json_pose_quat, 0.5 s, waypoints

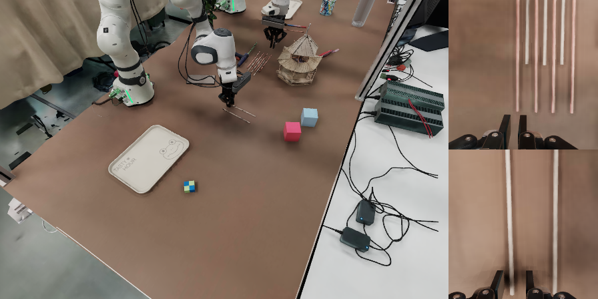R 432 -359 16, 11 -2 -99, -12 -99 1, 26. L 446 131 64, 0 -11 -99, -100 -2 1, 13. Camera 857 -1141 858, -30 50 -81, 87 49 -2
{"right": {"position": [0.432, -0.359, 0.016], "rotation": [0.007, 0.997, -0.058, 0.053], "gripper": 0.026}, "left": {"position": [0.446, 0.131, 0.064], "rotation": [0.039, 0.712, -0.700, 0.036], "gripper": 0.013}}

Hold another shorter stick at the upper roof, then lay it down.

{"right": {"position": [0.432, -0.357, 0.015], "rotation": [0.002, 0.997, -0.053, 0.053]}, "left": {"position": [0.445, 0.132, 0.065], "rotation": [0.036, 0.712, -0.700, 0.036], "gripper": 0.014}}
